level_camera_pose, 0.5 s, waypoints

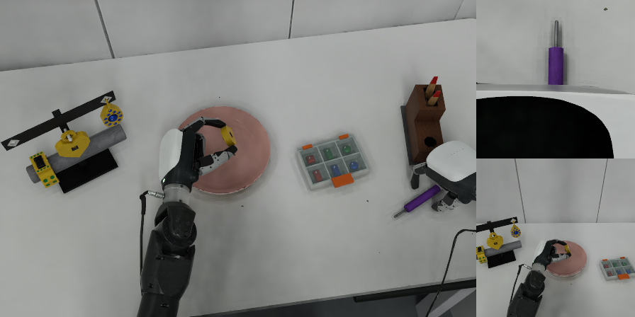R 373 1081 471, -36 90 -24, -56 0 83, 43, tips -61 120 175, -55 186 167, -41 122 106, -58 127 97, -85 124 93. L -24 1023 572, 85 30 44, -41 -16 90, 42, tips -5 120 187, -6 183 181, 5 124 115, 23 129 113, 45 130 116. Camera 1093, 0 89 46, 100 0 0
R593770368464590476444500583043t500500500i500500500m500500500r500500500l500500500 L494756393585530544459484590042t500500500i500500500m500500500r500500500l500500500

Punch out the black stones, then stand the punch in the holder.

R594772368465590476444500583025t502507499i501493499 L494756393585530544459484590023
